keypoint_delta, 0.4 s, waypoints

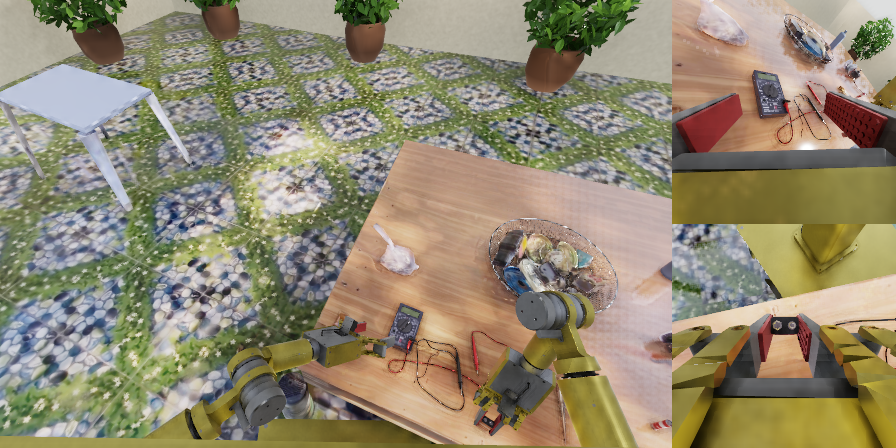R 324 842 134, -22 92 -33, -82 1 57, 26. L 92 767 311, 74 55 38, 65 -48 -58, 83. Base. Camera 893, -1 76 66, 100 2 0

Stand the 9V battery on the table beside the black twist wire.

R416502535501499501506499493 L500500500500500500500500500 B500500500
